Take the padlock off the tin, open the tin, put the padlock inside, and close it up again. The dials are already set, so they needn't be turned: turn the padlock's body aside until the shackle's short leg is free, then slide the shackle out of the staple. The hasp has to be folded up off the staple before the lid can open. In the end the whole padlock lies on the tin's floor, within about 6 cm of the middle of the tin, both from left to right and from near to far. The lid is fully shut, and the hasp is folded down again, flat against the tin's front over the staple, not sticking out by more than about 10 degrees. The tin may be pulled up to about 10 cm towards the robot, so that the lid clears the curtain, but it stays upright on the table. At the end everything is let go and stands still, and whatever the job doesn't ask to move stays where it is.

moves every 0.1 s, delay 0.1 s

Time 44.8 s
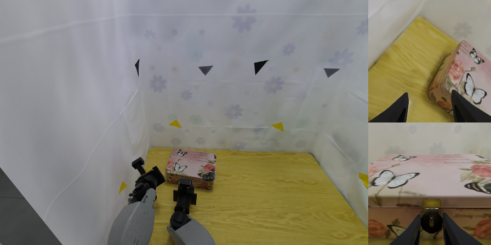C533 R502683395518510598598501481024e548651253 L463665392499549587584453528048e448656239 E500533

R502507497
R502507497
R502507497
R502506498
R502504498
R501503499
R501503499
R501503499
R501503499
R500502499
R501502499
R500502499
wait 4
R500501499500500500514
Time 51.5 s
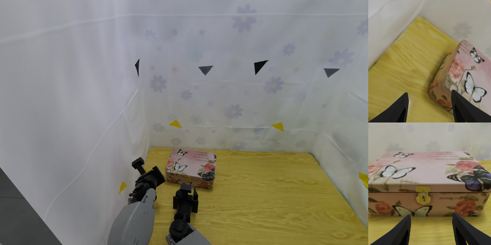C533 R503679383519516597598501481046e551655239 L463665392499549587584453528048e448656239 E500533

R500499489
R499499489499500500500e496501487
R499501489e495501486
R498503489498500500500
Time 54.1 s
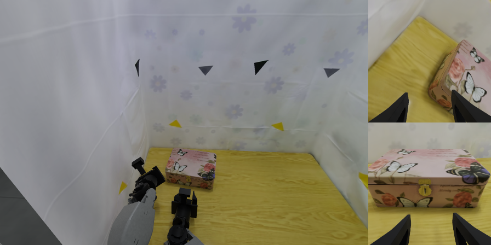C533 R502678377518517597598500481046e550657234 L463665392499549587584453528048e448656239 E500533

done
